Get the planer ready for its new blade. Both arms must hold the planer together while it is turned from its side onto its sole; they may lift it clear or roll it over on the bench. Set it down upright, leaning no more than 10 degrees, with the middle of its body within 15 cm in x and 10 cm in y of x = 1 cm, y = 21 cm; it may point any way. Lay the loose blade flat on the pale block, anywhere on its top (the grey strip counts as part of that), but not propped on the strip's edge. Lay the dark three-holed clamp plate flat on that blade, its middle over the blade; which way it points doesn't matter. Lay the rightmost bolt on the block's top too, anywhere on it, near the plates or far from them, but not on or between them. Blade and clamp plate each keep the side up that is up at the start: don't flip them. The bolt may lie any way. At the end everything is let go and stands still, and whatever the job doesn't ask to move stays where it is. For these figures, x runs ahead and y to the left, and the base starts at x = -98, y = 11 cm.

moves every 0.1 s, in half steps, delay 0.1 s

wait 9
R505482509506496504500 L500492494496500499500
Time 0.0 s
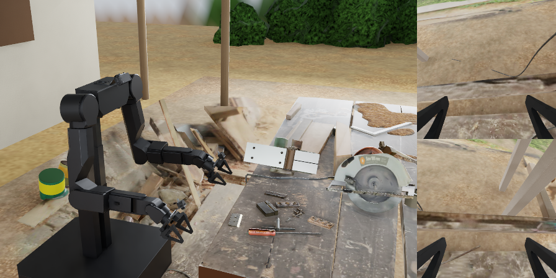C519 R480737641575556464467484407099e368710674 L527735771581555479466515407099e418710816

R512466517513492508500 L502484487492500496500
R528434518517488507500 L501478478487502494500
R536412513517488507500 L501472472483502493500
R534406507517488505500 L503464471483500493500
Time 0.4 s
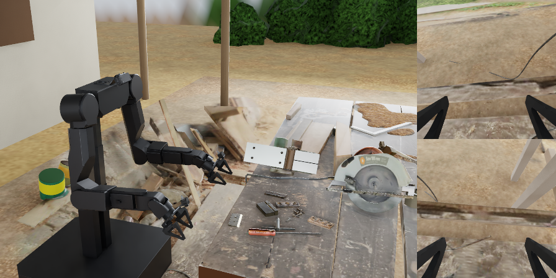C519 R482734647570568477475493403099e371710672 L527733768582552476466511407099e418711815

R531412510519486506500 L503462471482500492500
R527418511520488510500 L501460468480502490500
R531416510520488508500 L502460470480502492500
R533416514519488506500 L503460473482500492500
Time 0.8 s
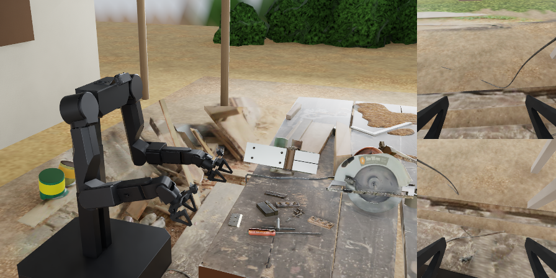C519 R487718653564577500487511402099e383707667 L527728762584545469465501406099e417712812

R529422515519488510500 L505458473480500492500
R522444509512494504500 L503466480485500495500
R526446512510496503500e537472466 L505464483489500493500
R521446531514494510500e542466462 L506460481487500492500
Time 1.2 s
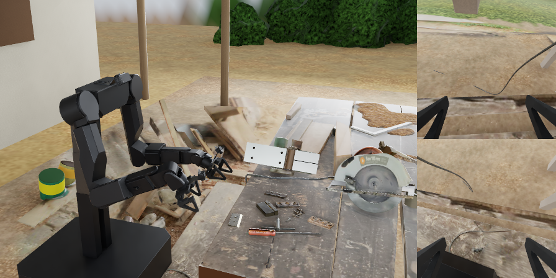C519 R491707656559580511491520402099e393703663 L526724759585540465465494407099e416712810

R524444525505490509500 L505460479485500493500
R531434523506494504500 L505460479485500493500
R527440533507496508500e536426411 L506458481484500491500
R519450523497492510500 L506460481485500493500
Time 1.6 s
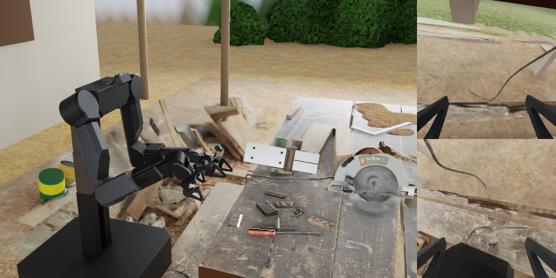C519 R496697664553582522492531405099e401696656 L526720756586534462464487408099e415713807

R520446520493496505500 L506462481485500495500
R524444538498500505500 L505458479485500493500
R520448539496496506500e547422453 L505458483487500492500
R522444532491500503500e551416458 L502458482485500493500
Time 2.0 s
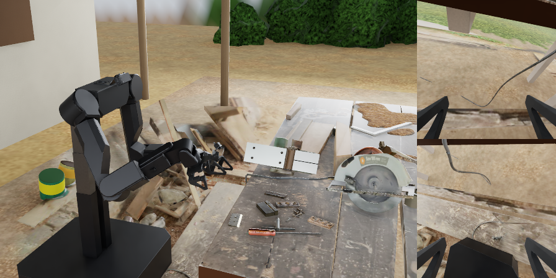C519 R500688671547585523491531405099e409682644 L526716753587529459463481409099e415713805

R521446531489504504500 L503458484483500493500
R520450539490500501500 L503460484485500493500
R522450545488504502500 L504460486485500493500
R523452553486506503500e566400495 L503458484483500493500e509498495
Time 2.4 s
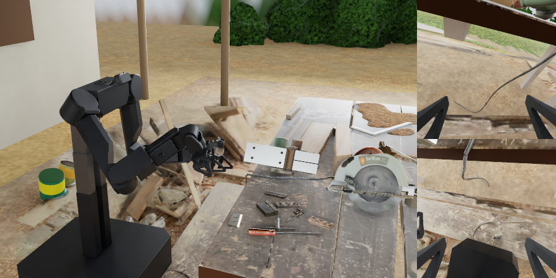C519 R505677677545588515483525405099e421664639 L526711750587522456462472412099e414713803

R523450551484500502500 L503460484485500495500e510498499
R523450551483504500500 L501460480489502493500
R526458561481508500500 L501458478487502492500
R525460559479504501500 L501458485485500495500
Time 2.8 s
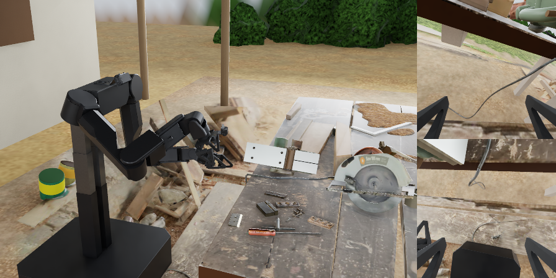C519 R509669684545589504477515404099e432648640 L526707748588517455463466414099e414713802

R526456555481508500500e565386547 L500460481485500495500
R526460550479512501500 L500456481483500493500e509498495
R524460544477508502500 L501462485485500495500e511498502
R528460549479508501500e548400574 L498462482489504493500
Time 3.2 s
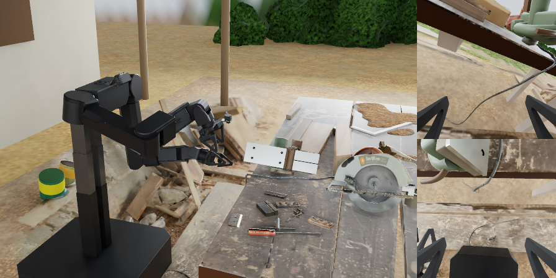C519 R514660696544589487470501405099e445625651 L525703745588511454463458417099e414713800

R524462544479512501500 L500464487489502493500
R527456541478512497500 L501466491492500494500
R522464539483508500500 L501468491490500497500
R518474527485508501500 L501468491490500495500e513498506
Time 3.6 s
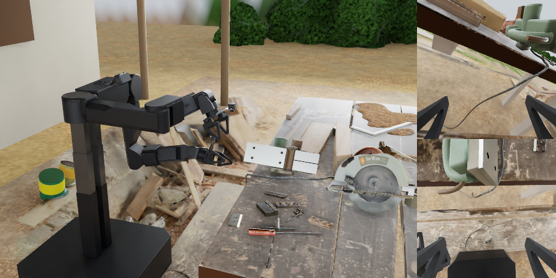C519 R517654704542587475463491407099e451611664 L525700744588508454462455419099e414713800

R516476522487508500500 L501470491492500494500e514496510
R512480521490506501500 L498476488496504495500
R510482517492506501500 L503476497496502495500
R509484514493504498500e501460540 L503478497
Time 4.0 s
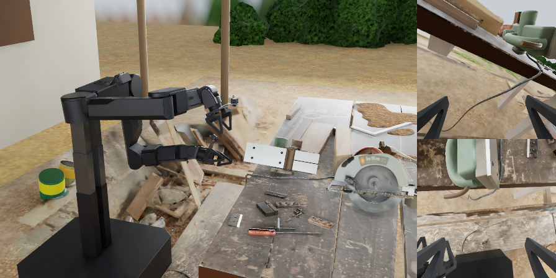C519 R520650708540585467459484410099e454603674 L524698743588505453462451422099e415713801

R507486513495504498500e500462536 L503478497496500495500
R508478512492502496500 L503476497494500496500
R508484516494502500500 L501478496e515496512
R507488514494504500500 L501476496e515496514
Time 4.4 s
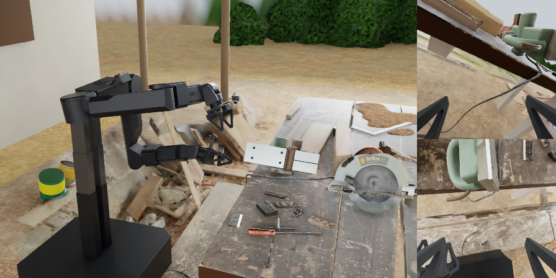C519 R521648709539584463457482412099e454597679 L524698743589504454462450422099e415713801

R504490511 L500478494501504496500
R503492508e496476518 L504478499
R501496502e496478512 L504480499
R503486503 L504480499
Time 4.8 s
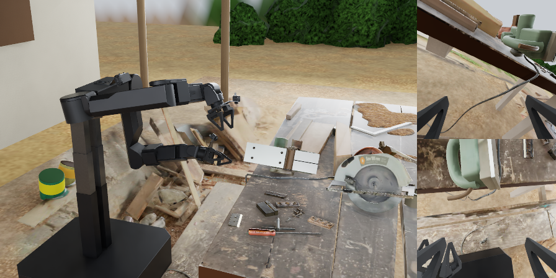C519 R521649711537585462456480412099e454595683 L524697742588504453461450423099e416713802

R504490505 L504482499
R502494506 L504482499
R502494506 L501486497
R502494506 L501490497
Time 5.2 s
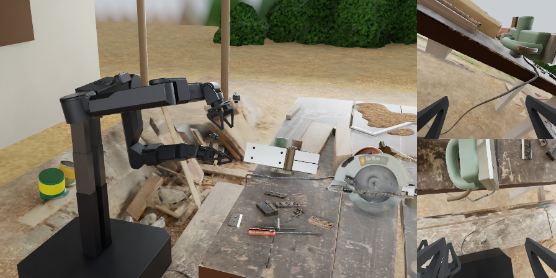C519 R521648710537584462456480413099e454594683 L524696742588503453461450423099e417713802

R502494506 L501490497
R502494506 L501490497
R504492505 L501490497
R503494501 L501490497
R502496499 L500492500
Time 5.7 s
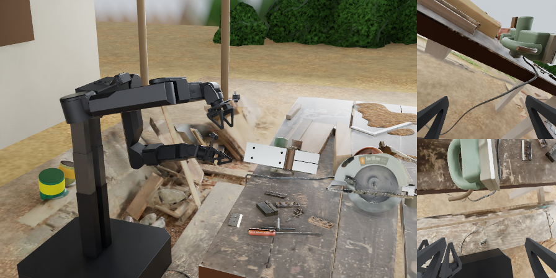C519 R521647711538584461456480413099e454594684 L524695742588503453461450423099e417713802

L500494500
hold
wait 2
L499494498497500499500e500500500
L498484494492500496500e502498499
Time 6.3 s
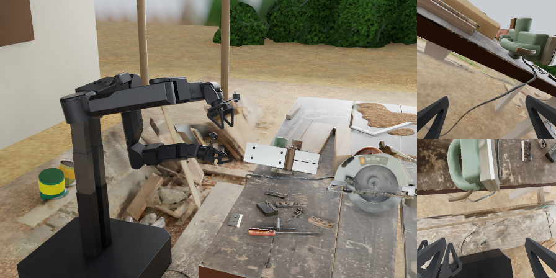C519 R521647711538584461456479413099e454594684 L524695742588502453460450423099e417713802

L497468491485500495500e506498500
L495454485478502493500e511498500
L491440482471502491500e515496501
L490434483468502492500e517496500
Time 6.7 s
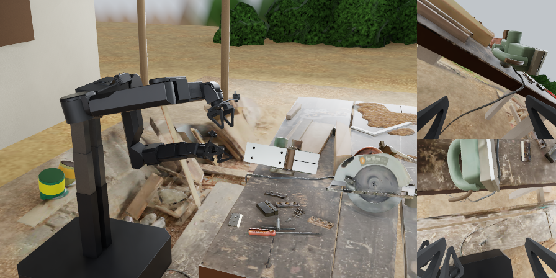C519 R521647711538584461456479413099e454593684 L523687740588490453458438433099e419713802

L484428478464502494500e520496501
L482426479460502495500e522494501
L477424476458506496500e523494500
L474430482455504499500e523494500
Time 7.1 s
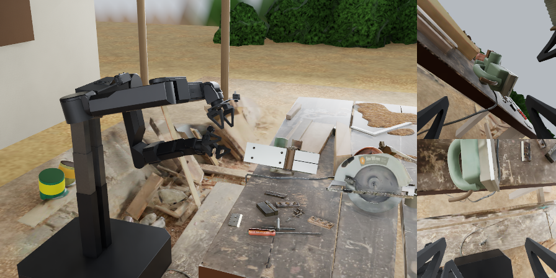C519 R521647711538584461456479413099e454593684 L520674736587476457456424453099e422712802

L472436480456504503500e524492502
L468446475458508508500e526492501
L466452476459510510500e526492501
L465460474462510513500e526492501
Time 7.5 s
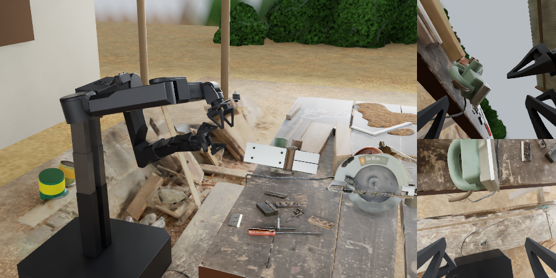C519 R521647711538584461456479413099e454593684 L515663732588468464461410484099e427711802

L464472470467510520500e527490499
L458478464469514522500e527490499
L453482464474516522500e525490499
L453494464481514524500e523490500
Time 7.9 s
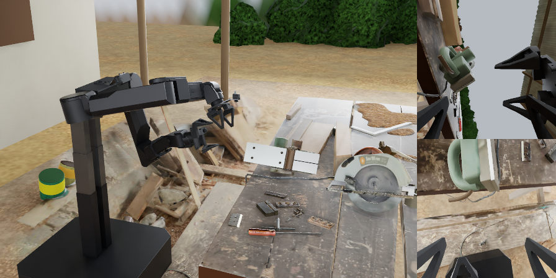C519 R521647711538584461456479413099e454593684 L507660725590477463481403513099e433709802

L451498464483514525500e523490500
L447502464487516524500e521492499
L448504468492516520500e517492500
L449508469497516520500e517492500
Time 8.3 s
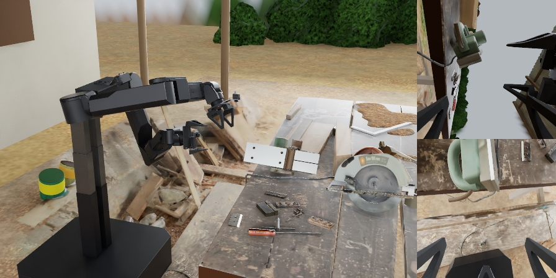C519 R521647711538584461456479413099e454593684 L498661718589489457500403524099e437707802

L453506474500514517500e516492498
L459502481500512513500e513494500
L467504484500510511500e511494500
L475504490501508508500e507496502
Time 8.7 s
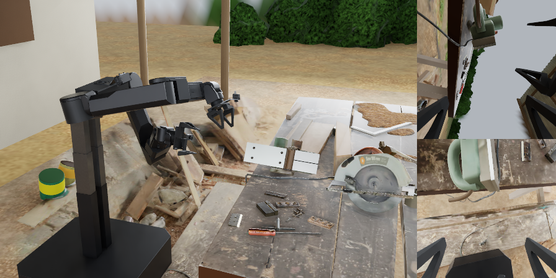C519 R521647711538584461456479413099e454593684 L489664713585501448515404524099e440706802

L485502495501504504500e504498501
L496498499e502498499
hold
hold
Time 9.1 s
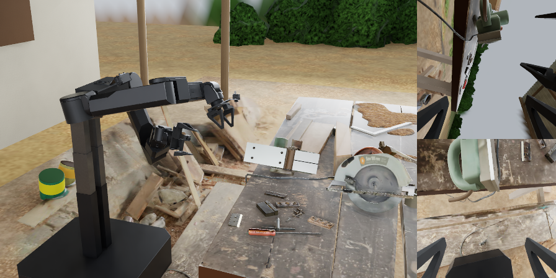C519 R521647711538584461456479413099e454593684 L486664711584503446519404523099e441706802

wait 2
B505499501
B510497503
B514496504
B518494505
B519494504
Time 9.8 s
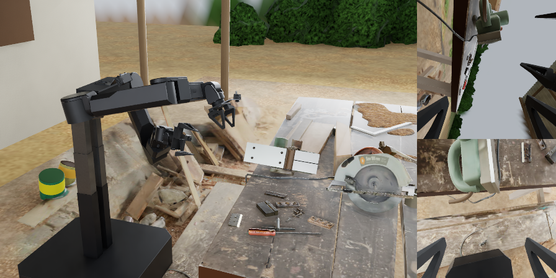C519 R523647711538584461456479413099e455593683 L488665711584503446519404523099e442706801

B519493505
B519493505
B519493505
B520493506
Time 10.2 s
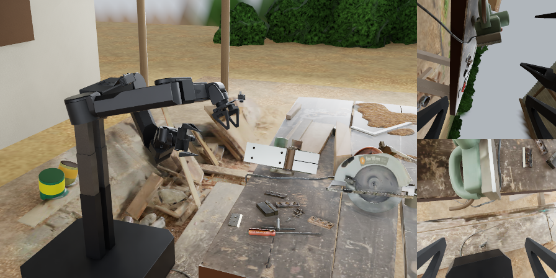C519 R528647709539584461457479412099e461593681 L493664709584503447518404523099e446706799

B520494506
B520494505
B520494505
B519493505
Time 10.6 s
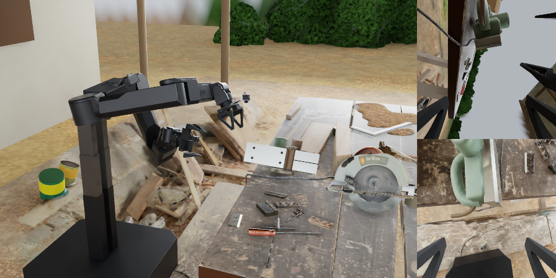C519 R532647708539584462458479412099e465593679 L497664707585503447518404523099e449706797

B519493506
B519493506
B519493506
B519493506
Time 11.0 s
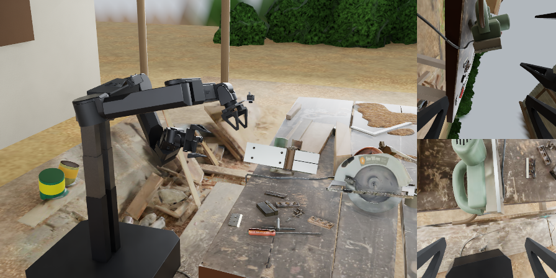C519 R537647707540584462459479411099e470593678 L501664706586503448518404523099e453706795

B519493505
B519493505
B520494505
B520494505
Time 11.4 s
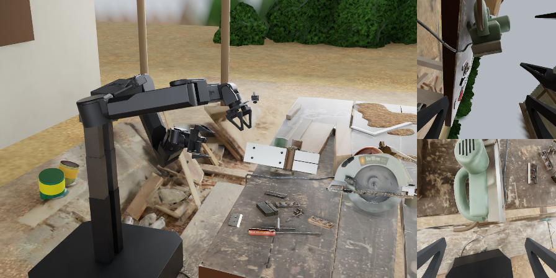C519 R541647706540584462459479411099e475593676 L506664704586503449518404523099e457706793

B520494506
B520493506
B519493506
B519493506
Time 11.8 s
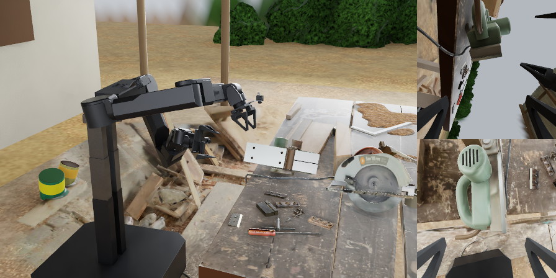C519 R546647705540584463460479410099e480593674 L511664703587503450517404523099e461706791

B519493505
B519493505
B519493505
B519493506
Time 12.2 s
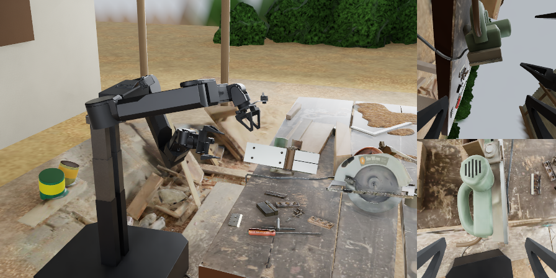C519 R550647704541584463461479410099e485593672 L515664702587503451517404524099e464706789

B519494506
B520494506
B520494506
B520493505
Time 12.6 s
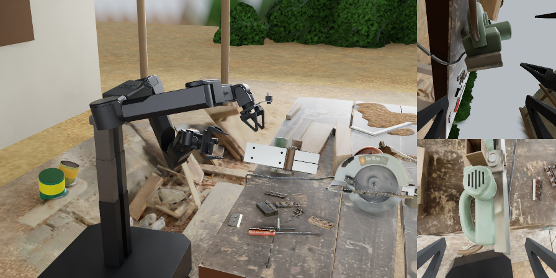C519 R555647703541584464462479410099e490593671 L520664700588503452517404524099e468706787

B519493505
B519493505
B519493505
B519493506
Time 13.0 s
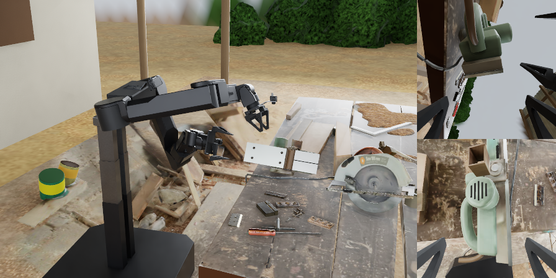C519 R560647702542584464463479409099e495593669 L525664699588503453517404524099e472706785

B519493506
B515495504
B510496503
B505498501
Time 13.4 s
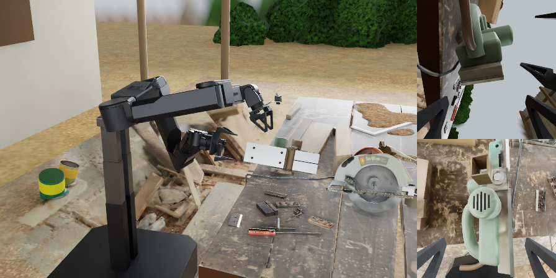C519 R565647701542584465464479409099e499593668 L530664698589503454516404524099e475706784

hold
hold
hold
R515514494 L517508496
R529530491 L537516491
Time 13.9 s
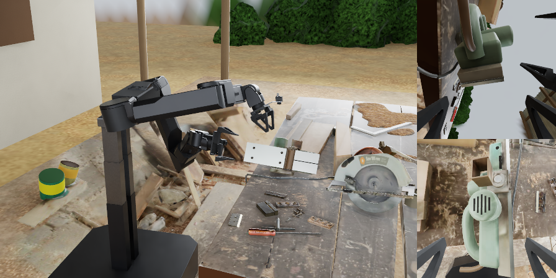C519 R566647701543583464465479409099e501595668 L530664697588502453516405526099e476706783

R534542487 L551528489e488508478
R526552496503502505500 L554530493505498503500e476512471
R517536504e506516515 L538526497500494506500
R513522509e504506516 L525530494503496505500
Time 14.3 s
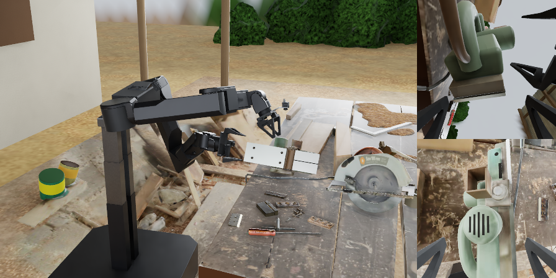C519 R573654697543583464463480409099e502599668 L538665695588501452515404526099e475706780

R508520506 L522528490505498505500e474512469
R509518502 L523520492e467514461
R505520503 L515518494496496507500
R503526505 L514524497
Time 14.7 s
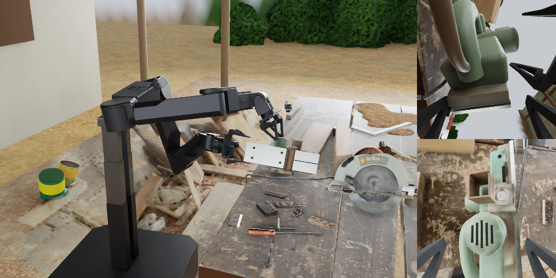C519 R574655696543583464463480409099e502600668 L542665693588501452515404525099e473707775

R503526505 L516526498503498505500
R503526505 L517520496e482506478
R501524506 L517516496e481506474
R500520508 L509514496
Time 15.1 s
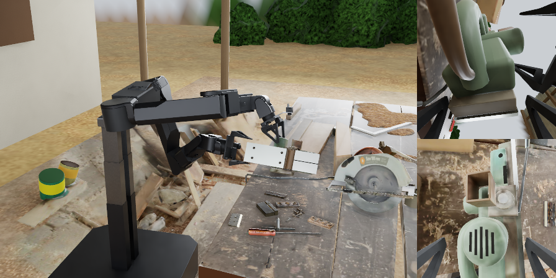C519 R576658695543583464463479409099e503602668 L545666692588501452515404525099e473708773

R498514509 L504520499
R498510509 L502520501
R497510511 L502518501
R497510511 L502518501
R497510511 L502518501
R497510511 L502518501
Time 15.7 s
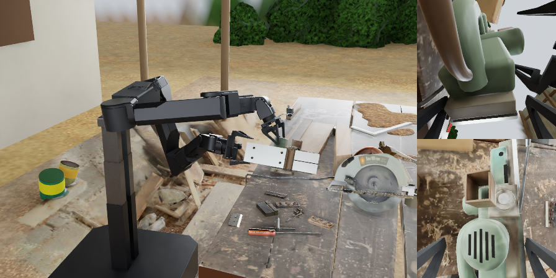C519 R576658695542583464463479410099e503603668 L545667692588502452515404525099e472708771

R497510511 L500516500
R497510511 L500510500
R498506509
R499500504
